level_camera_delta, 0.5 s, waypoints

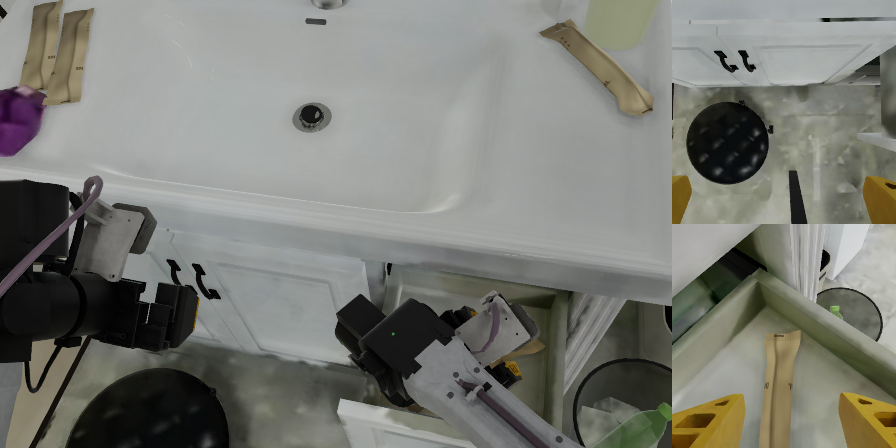R 113 752 282, 64 65 40, 47 8 -88, 49. L -279 571 283, 12 89 45, 97 0 -25, 94. Camera 588, -10 84 54, 99 12 0

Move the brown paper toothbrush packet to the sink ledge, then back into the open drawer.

done
